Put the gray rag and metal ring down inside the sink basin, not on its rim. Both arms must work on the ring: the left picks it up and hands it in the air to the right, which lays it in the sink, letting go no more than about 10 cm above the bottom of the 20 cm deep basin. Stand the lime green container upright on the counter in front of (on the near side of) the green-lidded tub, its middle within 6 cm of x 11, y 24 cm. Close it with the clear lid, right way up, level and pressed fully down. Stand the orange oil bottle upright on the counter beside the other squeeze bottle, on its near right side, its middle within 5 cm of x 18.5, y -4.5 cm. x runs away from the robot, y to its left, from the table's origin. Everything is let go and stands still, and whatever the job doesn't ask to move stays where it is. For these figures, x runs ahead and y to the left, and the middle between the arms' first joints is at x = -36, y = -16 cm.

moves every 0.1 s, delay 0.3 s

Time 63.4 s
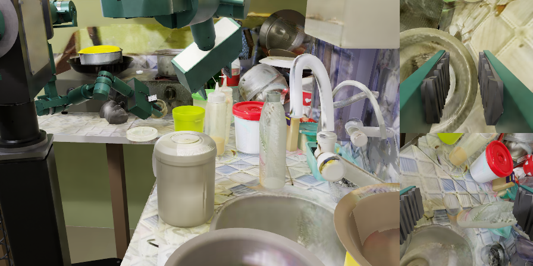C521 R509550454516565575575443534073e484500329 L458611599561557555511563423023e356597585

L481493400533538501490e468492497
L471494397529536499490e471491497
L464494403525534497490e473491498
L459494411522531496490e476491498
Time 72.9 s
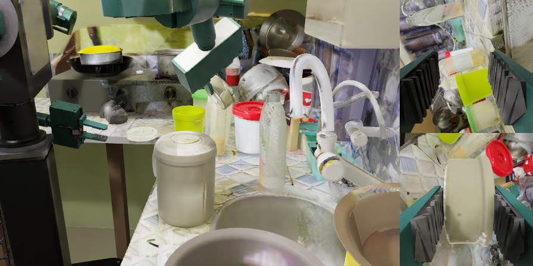C521 R509550454516565575575443534035e484500329 L423603512598519492484595528039e324587583

R518519498496499495500e505506506
R535538495492498489500e508512511
R548559489487496484500e511520516
R555577482482494481500e512527519
R556590472478492480500e512532521
R553603461474489480500e510538522
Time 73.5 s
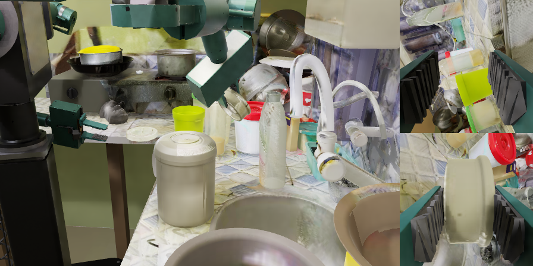C521 R520561452523569569566437541035e486504332 L423603512598519492484595528039e324587583

R543611451470486481500e507543523
R532613443467483483500e503546522
R519608438467481487500e498547520
R508596436468481490500e494544516
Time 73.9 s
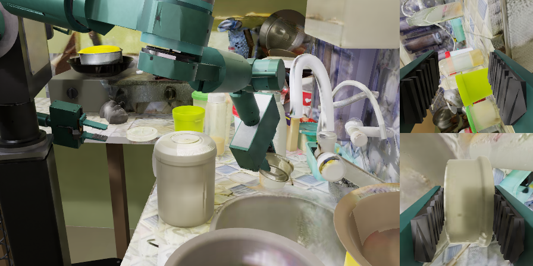C521 R544601437537581546539442571035e491518340 L423603512598519492484595528039e324587583

R499585438470481493500e492541513
R494566447475483495500e491533510
R492547460482487497500e492524506
R493528476489492499500e495515504
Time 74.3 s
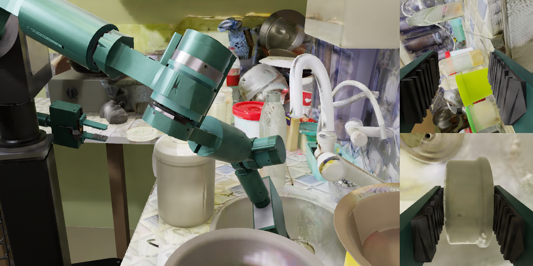C521 R551644409544588514506481598035e490536348 L423603512598519492484595528039e324587583

R497511491496497500500e498506502
R499502500
hold
hold
